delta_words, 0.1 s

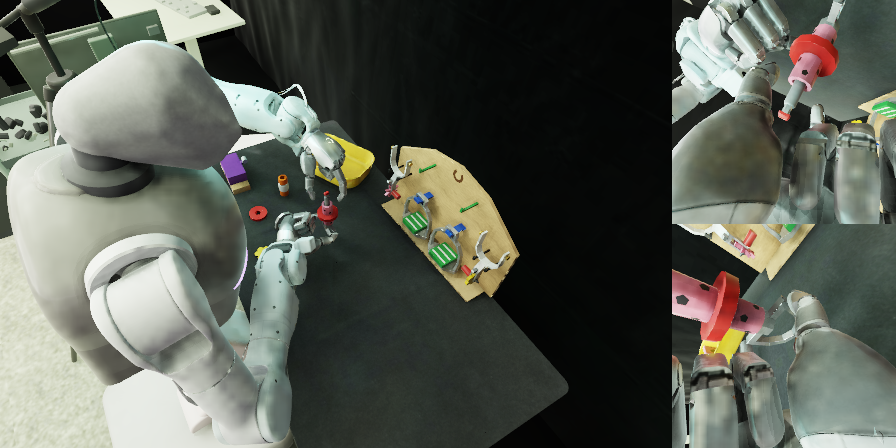R -27 827 672, 85 7 52, 51 9 -85, 65, tips -58 -60 202, -56 -139 201, -27 -79 96, -7 -82 91, 12 -87 82. L -29 738 695, -1 88 -48, 100 -3 -8, 57, tips -56 63 197, -57 132 198, -26 79 97, -7 82 92, 11 86 82. Camera 926, 0 78 63, 100 0 0

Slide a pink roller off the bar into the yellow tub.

R right 0 tipaway 0 close 43t500500500i500500500 L right 2 down 2 near 2 cw 1 close 1m500500500l500500500
